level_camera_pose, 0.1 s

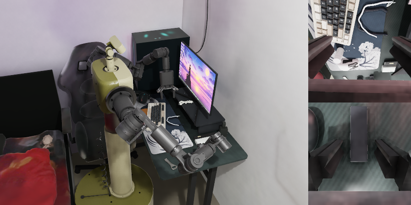R 275 1301 1274, -16 90 41, 93 0 37, 46. L 99 1118 1687, 6 97 -24, 98 -1 21, 76. Camera 1320, 0 56 83, 100 0 0
R569825569484590541593500537046 L525780672506597476598499521076

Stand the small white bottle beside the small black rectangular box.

R569824568483590541593500537048 L524780672506597475598499520078
